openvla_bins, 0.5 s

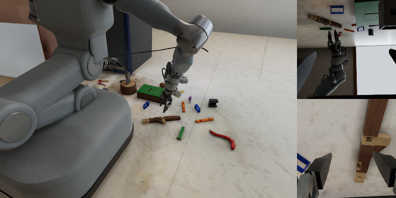R 89 61 1130, -25 79 56, 28 61 -74, 63. L -223 -220 1304, 77 63 -14, 51 -46 72, 101. Camera 755, 0 -83 -56

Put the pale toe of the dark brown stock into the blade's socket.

138 138 119 116 138 138 158 128 128 128 128 128 128 255
